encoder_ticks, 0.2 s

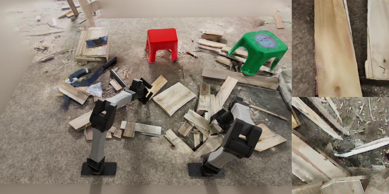R joints -28 93 62 -57 -3 29, 231 -390 52, 6 4 -100, -83 -55 -7, 73. L joints -26 125 87 -9 11 17, 477 56 21, 53 -47 -71, -71 -70 -7, 74. Camera -154 13 986, 55 2 -83, 1 -100 -2
1733,3110,2750,1403,2010,2378,73,1757,3466,3042,1943,2176,2244,74

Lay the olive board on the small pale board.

1737,3111,2754,1404,2026,2370,73,1761,3465,3037,1935,2123,2135,74
